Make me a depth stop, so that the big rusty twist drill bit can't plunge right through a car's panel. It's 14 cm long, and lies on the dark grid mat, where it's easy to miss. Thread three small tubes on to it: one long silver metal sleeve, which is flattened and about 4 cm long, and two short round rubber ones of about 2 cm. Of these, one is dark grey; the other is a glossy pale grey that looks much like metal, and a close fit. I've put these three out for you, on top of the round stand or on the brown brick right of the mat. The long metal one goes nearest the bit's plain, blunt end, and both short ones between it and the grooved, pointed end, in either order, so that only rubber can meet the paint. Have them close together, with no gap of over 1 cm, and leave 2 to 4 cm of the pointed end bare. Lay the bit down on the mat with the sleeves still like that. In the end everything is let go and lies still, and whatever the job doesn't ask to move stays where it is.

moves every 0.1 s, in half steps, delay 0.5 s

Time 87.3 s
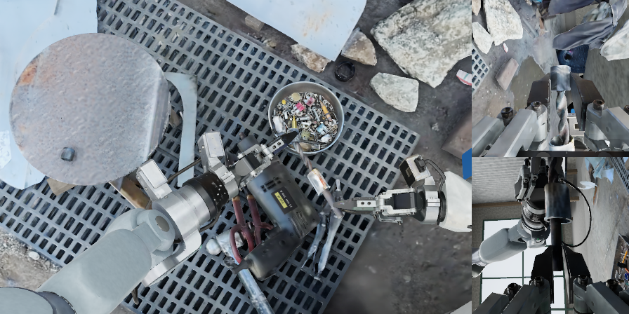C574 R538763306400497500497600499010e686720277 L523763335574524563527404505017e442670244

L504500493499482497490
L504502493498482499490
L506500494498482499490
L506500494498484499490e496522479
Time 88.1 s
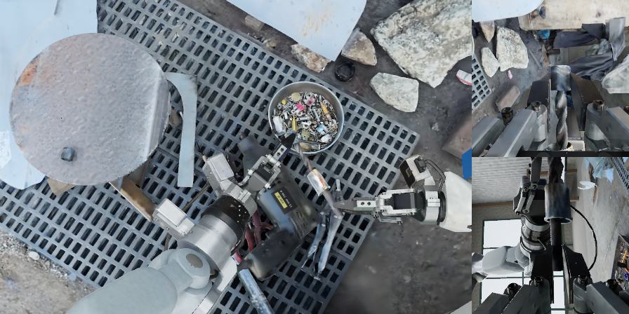C574 R538764306400497501497600499010e686720277 L523763334554524581525404512017e440674236

hold
L503500495498498499490
L505498491
L506498490
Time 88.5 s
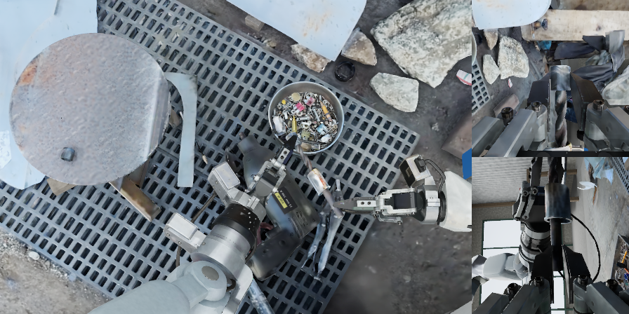C574 R538764306400497501497600499010e686720277 L523764333549524584523404514017e440676234

L507500488
L509502485
L510502483
L514502476
L519502469
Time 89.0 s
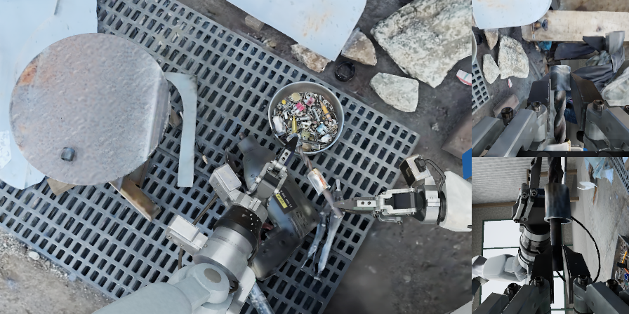C574 R538763306400497501497600499010e686720277 L524763333548524584523404514017e440676233

L514502476
L512502479
L510502480
L513502478
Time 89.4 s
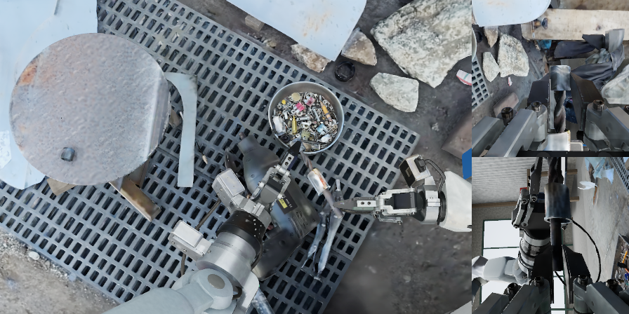C574 R538763306400497500497600499010e686720277 L525763330548524584523404514017e440677233

L510502483
L508502486
L508502486
L507502485
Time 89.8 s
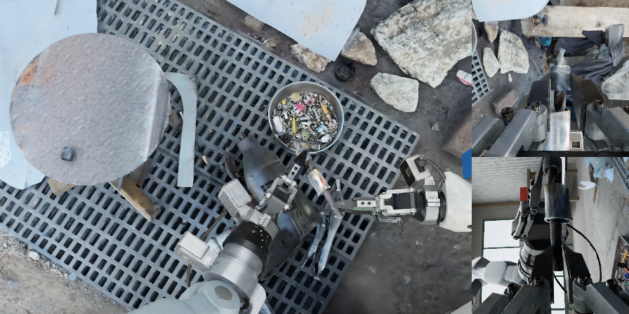C574 R538763306400497500497600499010e686720277 L528763326548524584523404514017e440677232

L507502485
L508502486
L505502491
L503500495
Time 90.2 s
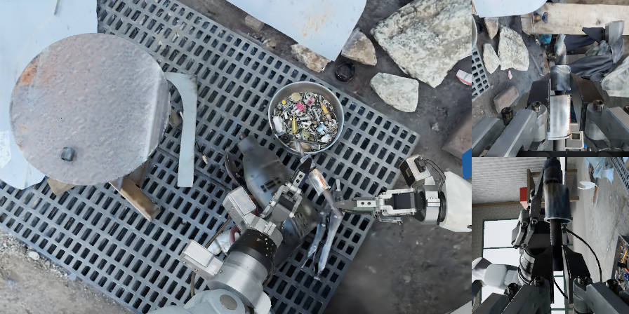C574 R538763306400497501497600499010e686720277 L529763324548524584523404514017e440678231

L502500497
hold
hold
hold
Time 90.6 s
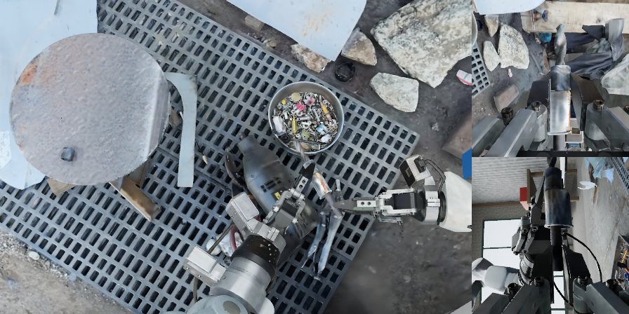C574 R538763306400497501497600499010e686720277 L530763322548524584523404514017e440678230

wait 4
L500500500500498500521
L500500500500498500521
L500500500500500500519
L496502502500500500506
L496500502
L496500502
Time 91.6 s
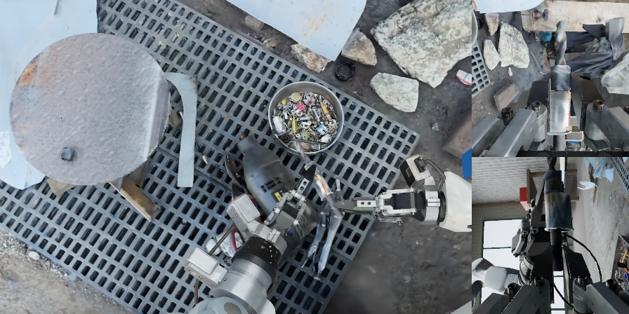C574 R538763306400497501497600499010e686720277 L530763321548524584523404514019e440678230

hold
hold
L491494488
L484490476
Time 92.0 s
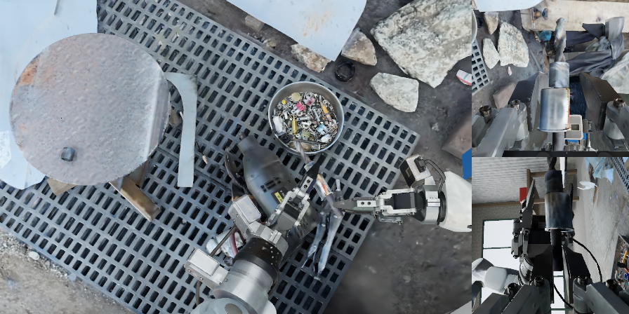C574 R538764306400497501497600499010e686720277 L531763321549524584523404515038e439678230

L470482461
L460474455499502502500
L467482469
L461486488498508515500
L447484496496514526500e500430461
L450482505499508521500e501444471
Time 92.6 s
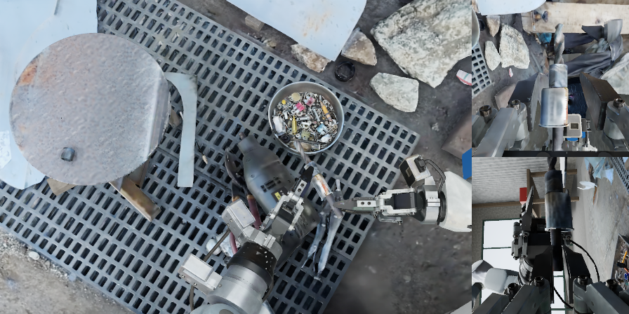C574 R538764306400497501497600499010e686720277 L527761317548524584523404514038e439675225

L452484506500510519500
L443488505497514524500
L441486513499508521500
L441484513499508521500
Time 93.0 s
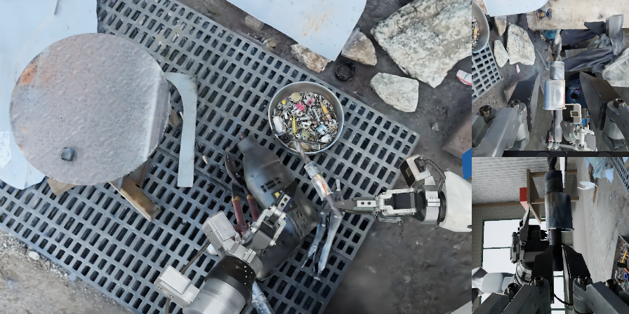C574 R538764306400497501497600499010e686720277 L518758313550531581533407515038e438666215

L437488508496512526500
L441486513498508522500
L442486512499510521500
L435490507497512524500e508476479
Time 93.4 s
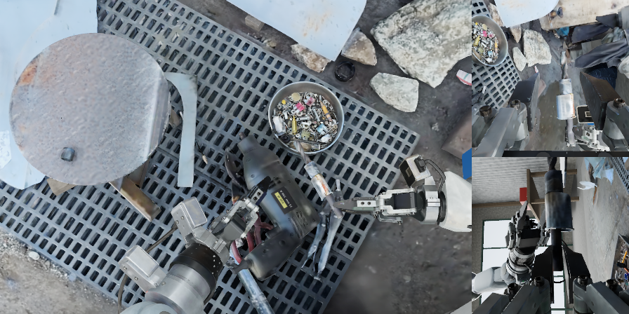C574 R538764306400497501497600499010e686720277 L508755315551538577547412512038e439656209

L439490512498508522500e506482483
L441486513498508522500
L435486510496514526500
L442486512498510522500
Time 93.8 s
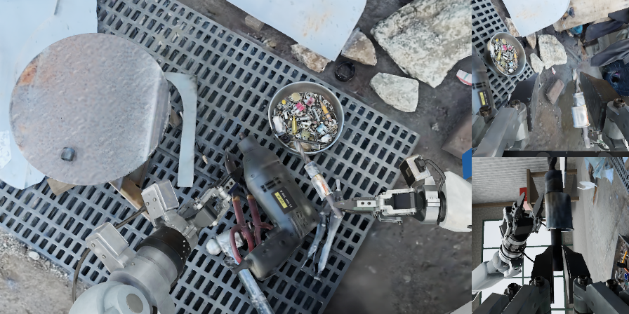C574 R538764306400497501497600499010e686720277 L498753316551547572560421510038e440650204

L440488511499508521500
L435490507495512523500
L440488511497510521500
L436490513498510522500e505482510
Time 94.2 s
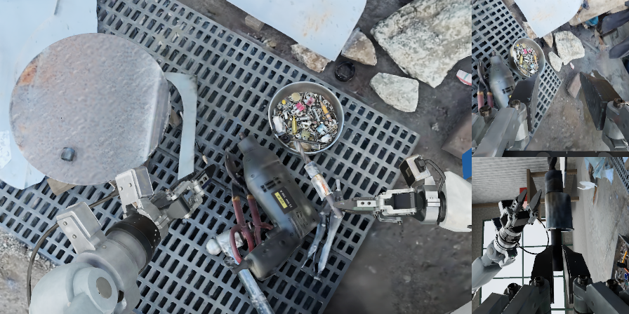C574 R538764306400497501497600499010e686720277 L485751318548557567573432506038e442645203

L432498508496512526500e505484515
L441494513499508521500
L442496514498510522500
L433506511496514526500
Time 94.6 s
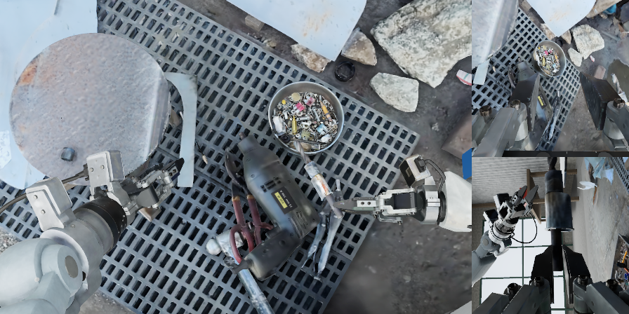C574 R538764306400497501497600499010e686720277 L474748320543565563583444501038e443639205

L447504510498510520500
L446512507497510521500
L439520508495514527500
L454514507498508520500
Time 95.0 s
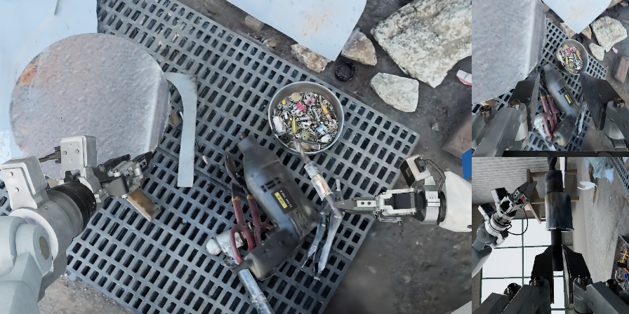C574 R538764306400497501497600499010e686720277 L462748322537572559590457495038e444636208

L457520505496508519500e498502522
L453530504495512523500
L458524507498510520500
L466522505498508515500
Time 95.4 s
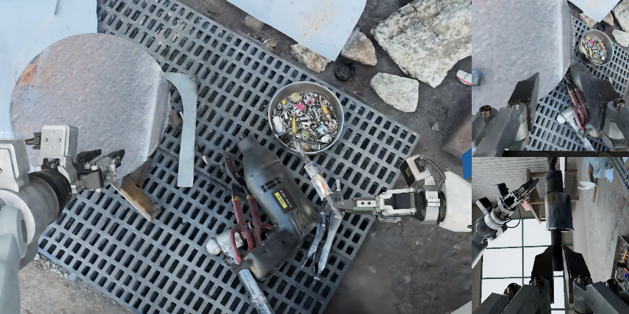C574 R538764306400497501497600499010e686720277 L450749324529579554596474487038e445633214

L470524503497506512500
L475522503497506512500
L480518502498504511500
L485514502498504508500
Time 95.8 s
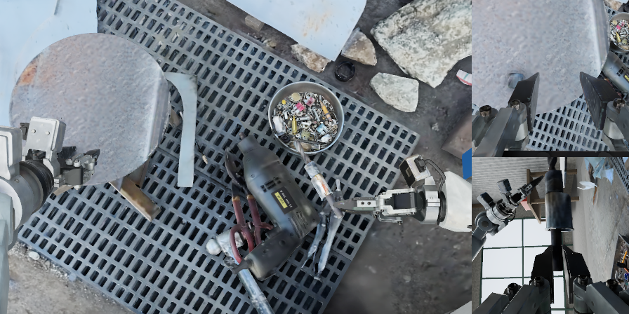C574 R538764306400497501497600499010e686720277 L442753325521583551597487481038e445632219

L491512499
L493510500498502503500
L491510499
L491510499500502504500
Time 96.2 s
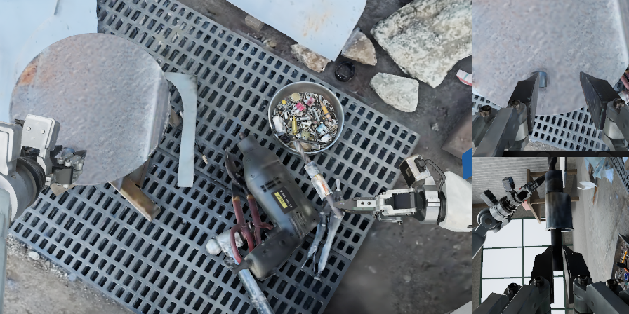C574 R538764306400497501497600499010e686720277 L436757326516585549597495477038e445633224

L491510499500504504500
L494510499500504504500
L494510499
L495508497
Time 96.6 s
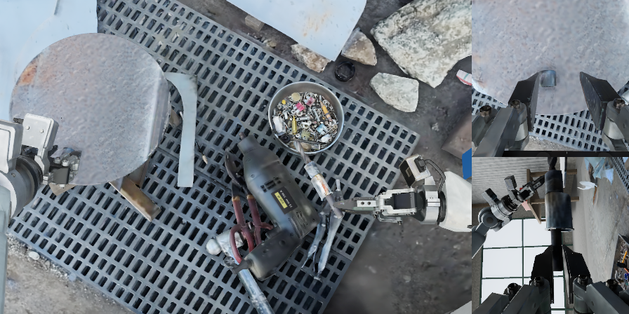C574 R538764306400497501497600499010e686720277 L435758327515586549597497476038e445633225

L498506496
L499504497
L500504496
L500504496
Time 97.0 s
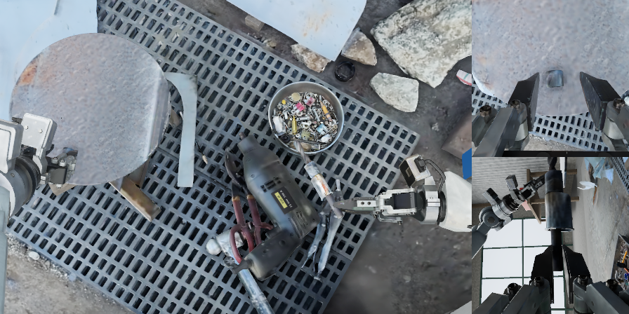C574 R538764306400497501497600499010e686720277 L433759327513586549597500475038e445633226

L501504498
hold
hold
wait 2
L499514502499498502500
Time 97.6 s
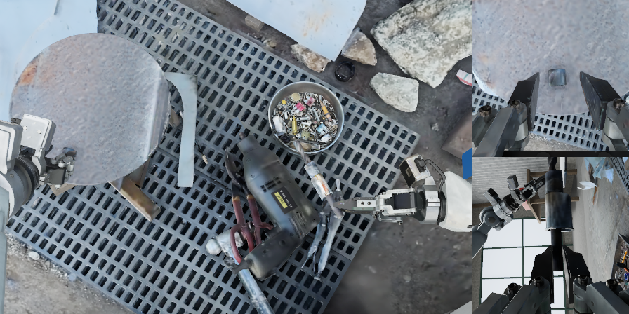C574 R538764306400497501497600499010e686720277 L433760327513586549597500474038e445633227

L500524504499494502500
L502526504
L505514503
L502510504501498498500
L499508509
L499512506500496500500
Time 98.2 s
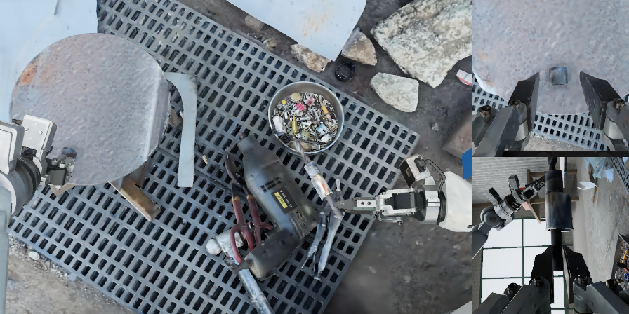C574 R538764306400497501497600499010e686720277 L432762327511587548597501477038e445634227

L500510504
L502510504
L502510504500498500500
L501510505
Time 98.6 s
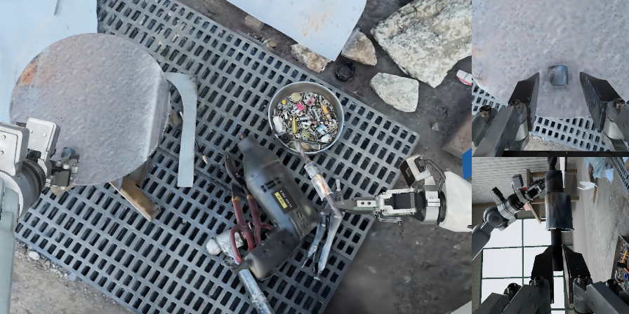C574 R538764306400497501497600499010e686720277 L433765327511587549598500478038e445636229

L501504505
hold
L500498504
hold
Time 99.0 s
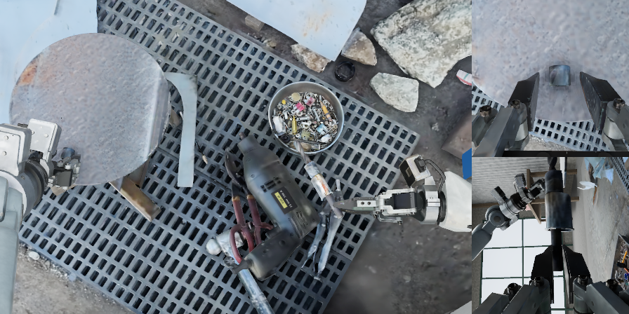C574 R538764306400497501497600499010e686720277 L433767328510587548598500480038e444637230

hold
hold
hold
hold
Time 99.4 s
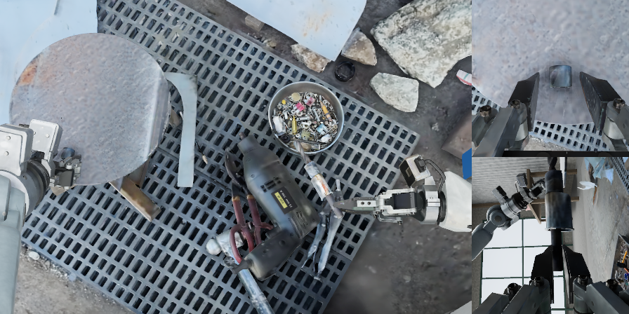C574 R538764306400497501497600499010e686720277 L433768328510587549598500480038e444638231

L500500500500498500462
L500500500500498500462
L501500498500500500473
L501500498500500500482
L501500498500500500482
L501500498500500500482
L503482499
L504464500
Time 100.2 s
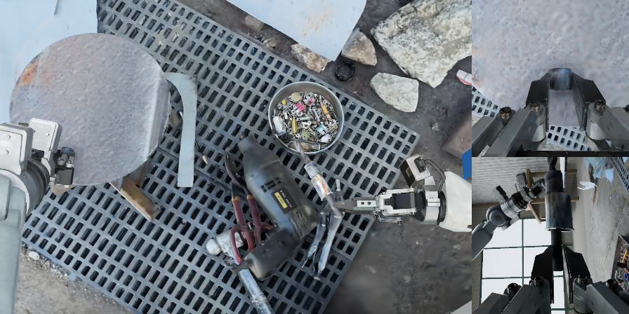C574 R538764306400497501497600499010e686720277 L432768328509587549598500481019e444638231

L519442504501500498490
L534432506500498496490
L554450511501494479490
L567474512501492468490
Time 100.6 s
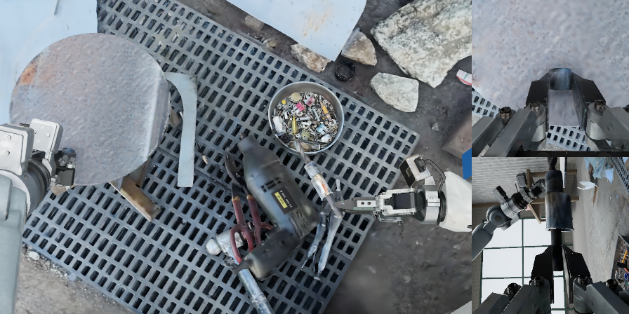C574 R538764306400497501497600499010e686720277 L433767328510587549598500481019e445636230

L568496511502490466490e487530487
L569506514501490468490e484536492
L553508509500494477490
L555508510500496477490
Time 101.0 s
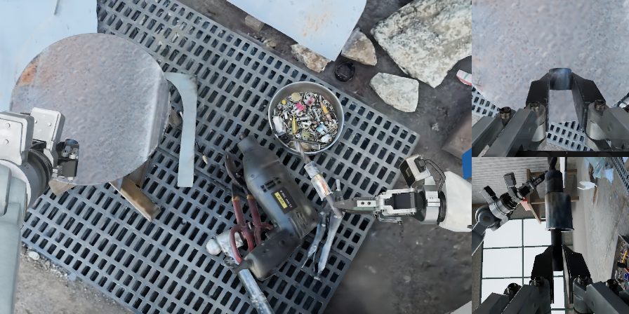C574 R538764306400497501497600499010e686720277 L440756330514586549598494483019e445633226

L564508513501492471490
L551510508500494477490
L551508508500494477490
L564506513500492472490
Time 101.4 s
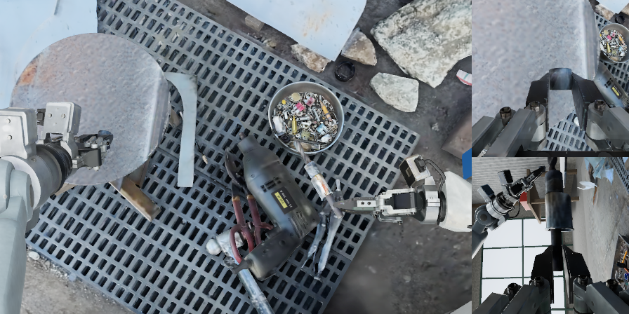C574 R538764306400497501497600499010e686720277 L453756332529581551596473488019e444637225

L553510509499494478490
L557510506500494477490
L567506512501492471490e491538504
L555510505500494477490
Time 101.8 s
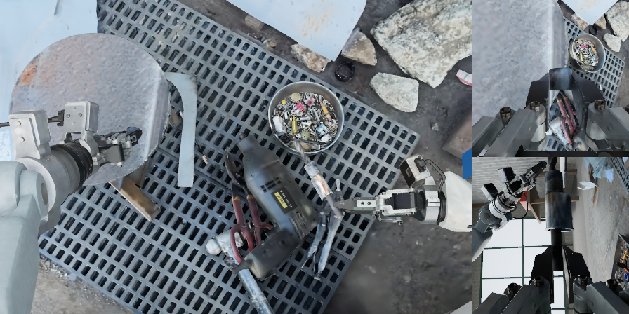C574 R538764306400497501497600499010e686720277 L464756334541574553590456493019e442641226

L554510507500494477490
L566506514501492471490
L557510506500496477490
L558510505500496477490
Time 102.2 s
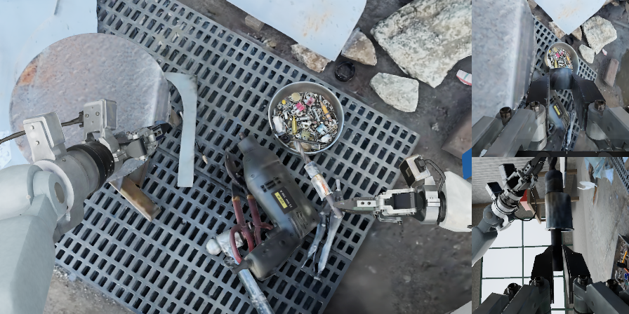C574 R538764306400497501497600499010e686720277 L476757337550565556580440497019e441646228

L564506513500492472490
L557510506499494478490
L557510506500494477490
L567506512500492469490
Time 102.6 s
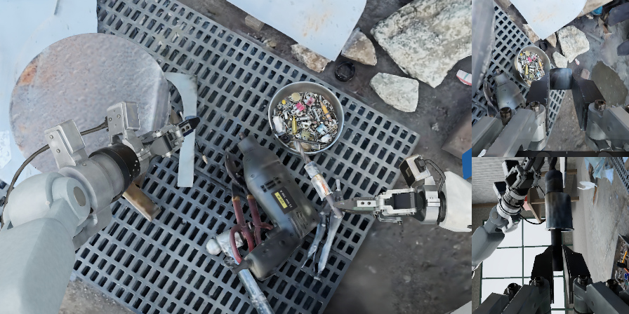C574 R538764306400497501497600499010e686720277 L487759338558556559569428500019e440652230

L557512506498496476490
L555510505500494477490e501544514
L558506512501492475490e502548515
L558510505500494477490
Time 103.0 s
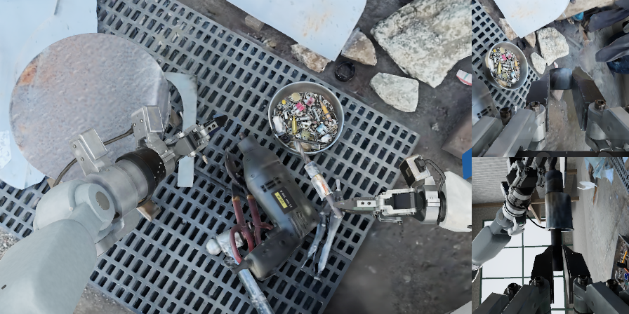C574 R538764306400497501497600499010e686720277 L497759341564545563555417503019e440659233

L550510498499496483490
L540510492498496487490
L538508490500498488490
L533508492501498491490
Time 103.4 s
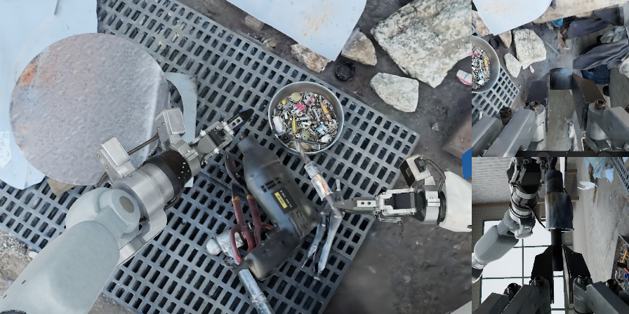C574 R538764306400497501497600499010e686720277 L509760343567532566539408505019e440666236

L522508495500500493490
L519506492e504498516
L511506493e503494514
L509508489
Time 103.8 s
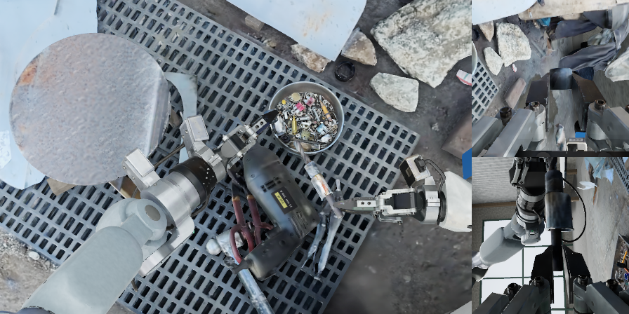C574 R538764306400497501497600499010e686720277 L517761343569526568529405506019e441672239

L509504489
L509504489
L509508489
L508508491
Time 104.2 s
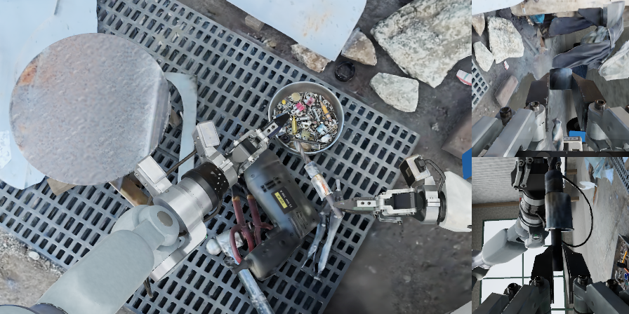C574 R538764306400497501497600499010e686720277 L521763341569523568526404506019e442674241

L505508491
L503506495e502494508
L500506496e502494508
hold
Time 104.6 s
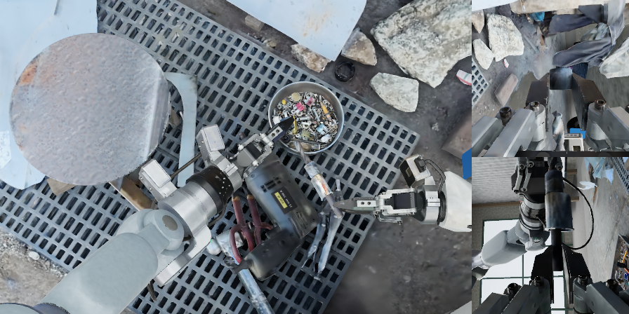C574 R538764306400497501497600499010e686720277 L523763340569523568526404506019e442673241

hold
hold
L506500494502498504490
L510502487506494506490
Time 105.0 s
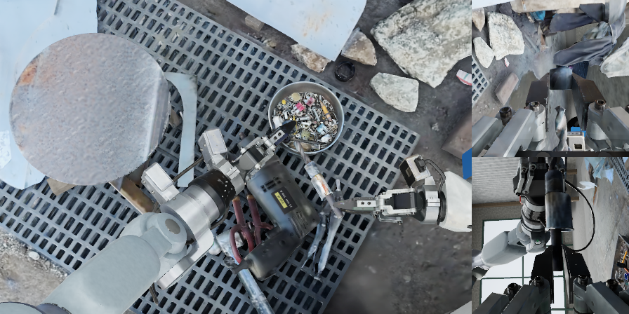C574 R538764306400497501497600499010e686720277 L523764339569523568526404506019e442673241

L511502486505496503490
L511504486
L507502488
L504502489
L503504490e502492508
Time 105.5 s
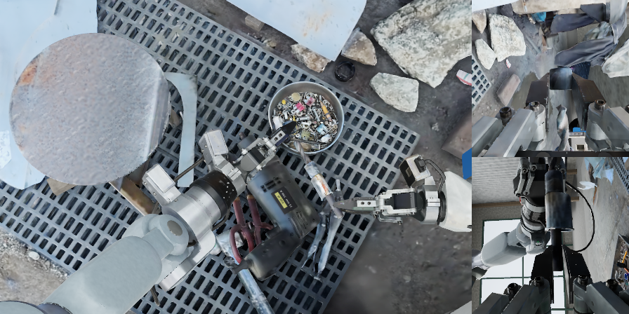C574 R538764306400497501497600499010e686720277 L524763339567523570529404504019e442673241

L500504493e503492511
L500502493
L496502495
L498500496
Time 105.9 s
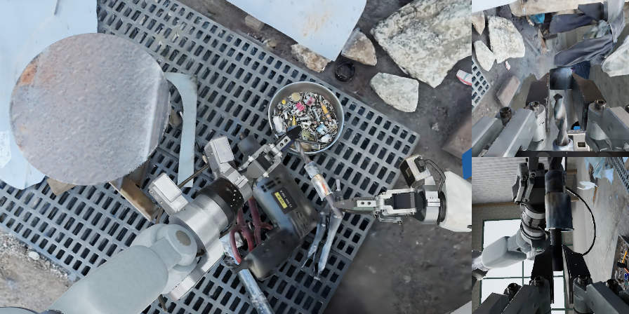C574 R538764306400497501497600499010e686720277 L525763337567523571529404504019e442673241

L498500496
L498500496500496500490
L498500496500492500490
L498502496498488499490
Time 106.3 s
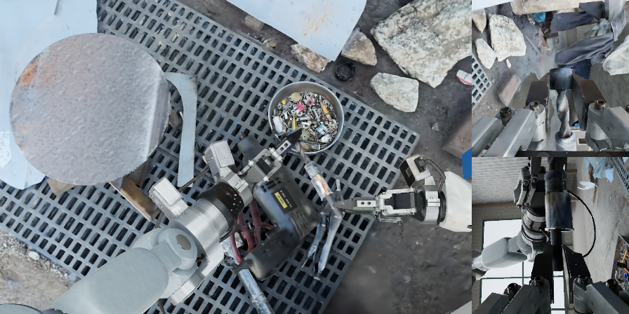C574 R538764306400497501497600499010e686720277 L525764335567523571529404504019e442673241

L500502496498488499490
L500502496498488499490
L502502497498488499490
L503502495498488499490
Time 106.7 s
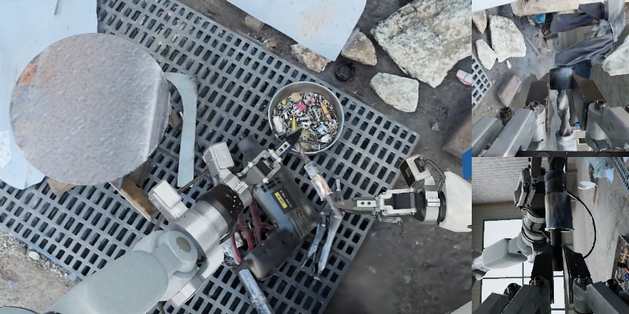C574 R538763306400496500496600499010e686720277 L525763335565523572529404504019e441673240

L503502495500488500490
L505502496500488500490
L505502496499488497490
L505500496499488497490
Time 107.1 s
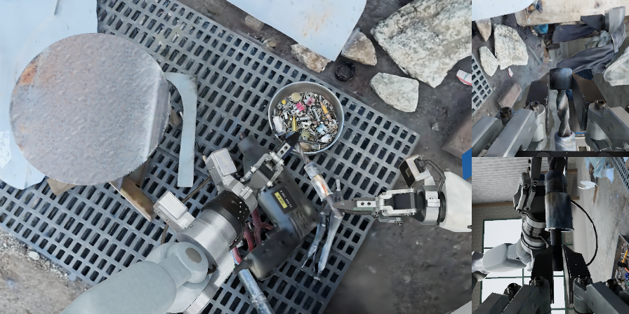C574 R538763306400497500497600499010e686720277 L524764335559523578528404507019e441674238

L502500497498490499490
L504500498498490499490
L503500499500494500490
hold
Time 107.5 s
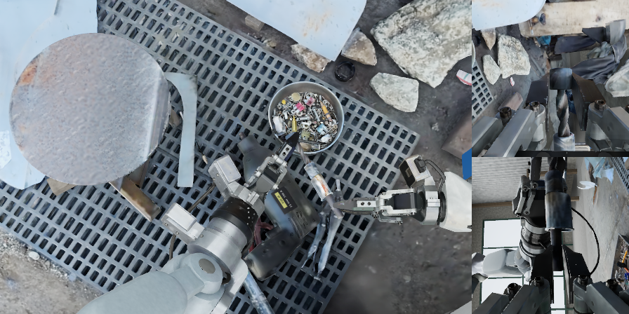C574 R538764306400497501497600499010e686720277 L524764335551523583528404509019e441676237

hold
hold
L502502497499500497490
L506502494498500496490
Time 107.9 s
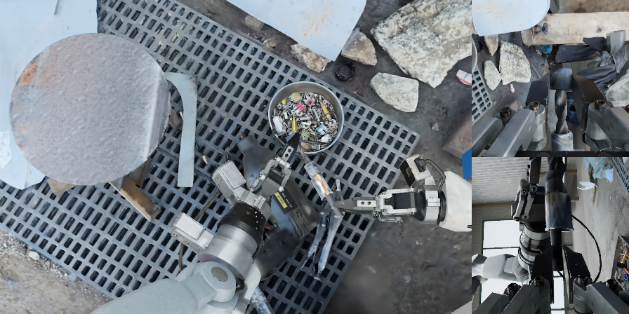C574 R538764307400497501497600499010e686720277 L525764334546523586527404512019e441677236

L504504493496500495490
L504502493496500495490
L504502493
L506500490
L507500488
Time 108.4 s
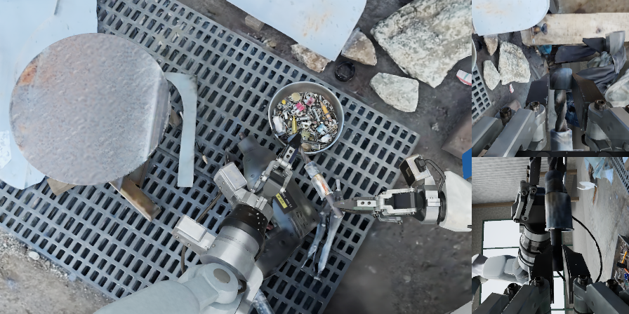C574 R538764307400497501497600499010e686720277 L525764334546523586526404512019e441678236

L508502484
L511504478
L511504478
L510502480
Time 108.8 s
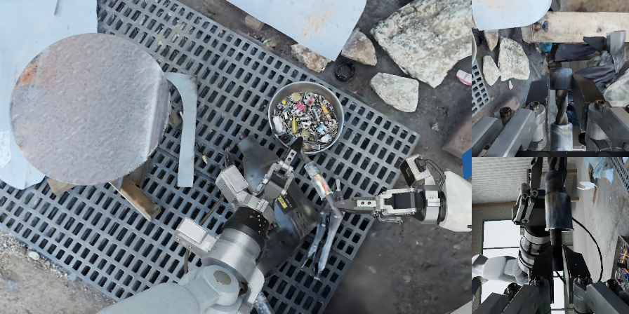C574 R538764306400497501497600499010e686720277 L526764333547524585524404513019e441678235

L507502485
L507502485
L506502487
L507502485
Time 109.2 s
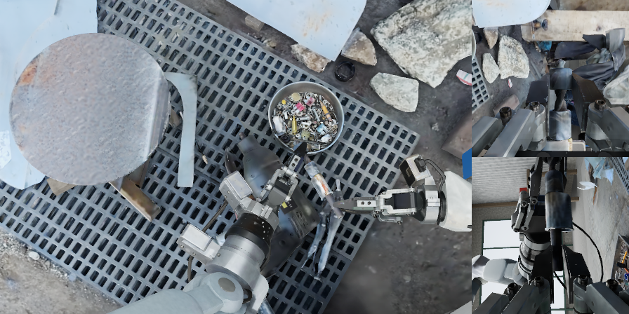C574 R538764306400497501497600499010e686720277 L528764330547524585524404513019e441678235

L507502488
L506504490
L504502493
L501502494
